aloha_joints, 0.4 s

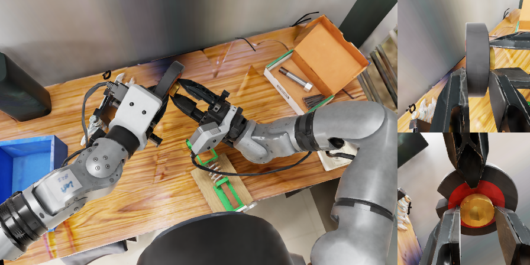R joints -83 -53 114 -7 19 -14 -65, 338 -19 177, 71 66 23, 22 -52 83, 31. L joints -94 75 -86 -32 -87 14 23, 330 17 194, 70 -63 -35, -71 -67 -22, 19. Camera 87 15 698, 30 -8 -95, -27 -96 0
[-1.642, 1.307, -1.497, -0.560, -1.514, 0.239, 0.404, 0.24, -1.450, -0.932, 1.987, -0.123, 0.340, -0.239, -1.137, 0.38]

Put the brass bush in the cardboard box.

[-1.641, 1.289, -1.499, -0.572, -1.526, 0.241, 0.519, 0.00, -1.438, -0.965, 2.001, -0.151, 0.311, -0.243, -1.153, 0.00]
